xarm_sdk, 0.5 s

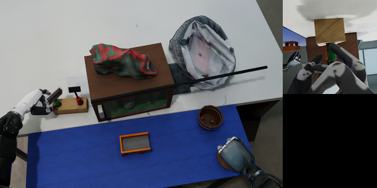R 350 -288 59, 13 10 -99, 70 70 17, 33, tips -74 87 152, -81 139 161, -83 101 130, -110 121 131, -97 103 84. L 605 316 67, 11 -90 -41, 99 8 10, 28, tips 65 97 154, 69 147 160, 74 111 130, 101 133 132, 88 112 84. Camera 140 38 957, 46 -5 -89, -11 -99 0
right.set_servo_cartesian([349.8, -288.4, 59.2, 170.4, 1.3, 134.8])
right.set_gripper_position(336)
right.move_thumb(-74.4, 86.5, 151.9)
right.move_index(-80.9, 139.0, 161.3)
right.move_middle(-82.8, 101.3, 129.7)
right.move_ring(-110.3, 120.9, 130.8)
right.move_little(-96.5, 103.3, 84.4)
left.set_servo_cartesian([605.1, 315.7, 66.6, 166.9, 65.0, 82.8])
left.set_gripper_position(275)
left.move_thumb(65.3, 96.8, 154.5)
left.move_index(69.3, 146.6, 159.8)
left.move_middle(73.8, 110.8, 130.0)
left.move_ring(101.3, 133.0, 132.4)
left.move_little(88.5, 111.9, 83.8)

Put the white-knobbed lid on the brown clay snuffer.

right.set_servo_cartesian([339.0, -305.0, 36.2, 175.8, 0.5, 133.4])
right.set_gripper_position(332)
right.move_thumb(-74.4, 86.9, 151.8)
right.move_index(-80.8, 138.5, 161.2)
right.move_middle(-82.8, 101.3, 129.6)
left.set_servo_cartesian([573.4, 361.8, 73.9, 168.0, 65.0, 84.9])
left.set_gripper_position(328)
left.move_thumb(65.3, 97.0, 154.4)
left.move_index(69.3, 146.1, 159.7)
left.move_middle(73.7, 110.7, 129.9)
